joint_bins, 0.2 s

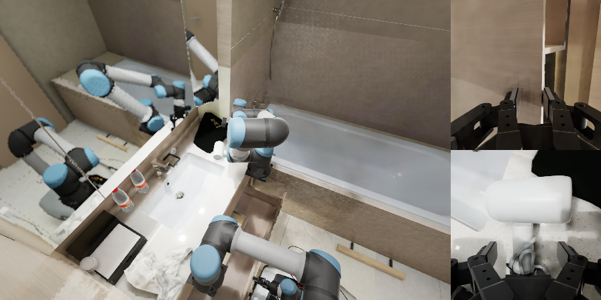R joints -243 -120 151 -104 -76 -86, 240 -376 724, 8 35 -93, 37 -88 -29, 70. L joints -357 -5 100 -125 -87 92, -222 169 239, 86 -1 -50, 50 -1 86, 29. Camera -164 482 1742, 29 -59 -75, -89 -45 0

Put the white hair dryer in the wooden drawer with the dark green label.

136 143 144 95 130 135 210 128 128 128 128 128 128 87
